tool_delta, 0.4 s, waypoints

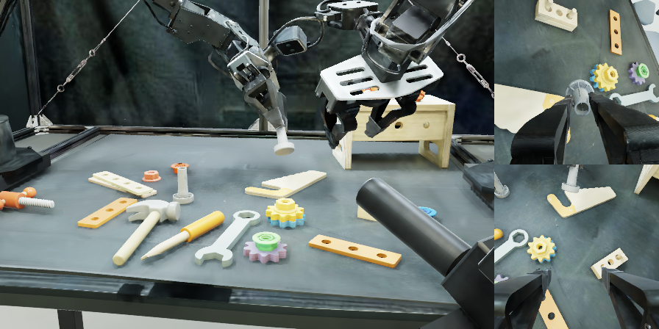R 134 134 609, -20 76 62, 90 -11 42, 52. L 54 157 783, 44 62 -65, -41 -50 -76, 13. Camera 270, 0 27 96, 100 0 0

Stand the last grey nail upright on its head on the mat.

R499506502499500500501 L514515525529480512487
